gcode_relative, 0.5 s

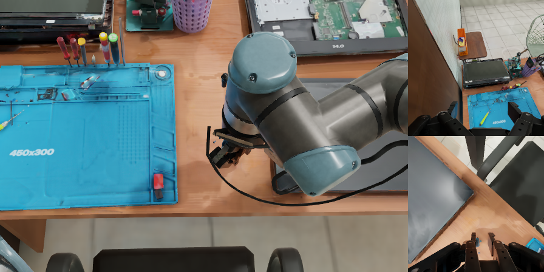R 319 -77 65, 6 -1 -100, -66 75 -5, 25. L 378 413 459, 55 -4 -83, -12 -99 -3, 88. Camera -11 22 835, 42 -5 -90, -3 -100 4

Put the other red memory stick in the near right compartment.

T1 G91 G1 X15.7 Y-75.6 Z0.3 A-5.4 B-0.8 C40.2 S24.7
